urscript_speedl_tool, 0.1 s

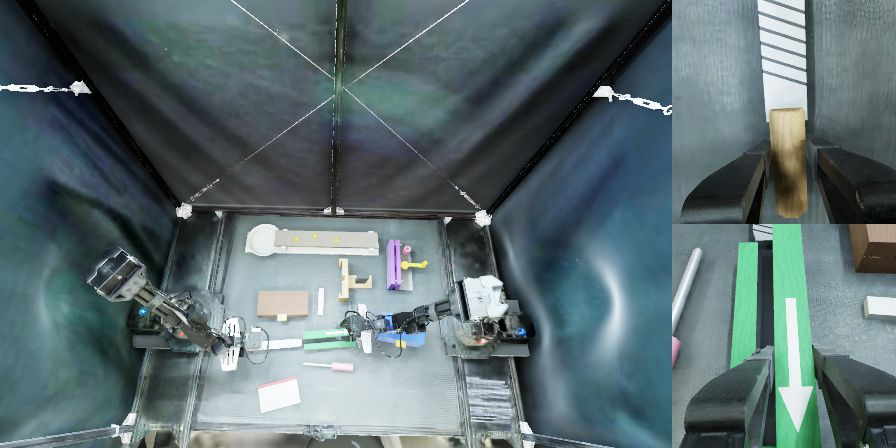R 28 1198 187, -84 54 -6, -8 0 100, 23. L -287 1214 144, 25 97 2, 8 0 -100, 22. Camera 1239, 1 90 44, 100 -2 0

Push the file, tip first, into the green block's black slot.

speedl(in_tool([0.025, 0.004, 0.029, 0.00, 0.00, 0.00]), a=5) # right
rq_move(171) # right
speedl(in_tool([0.009, 0.003, 0.002, 0.00, 0.00, 0.00]), a=5) # left
rq_move(255) # left
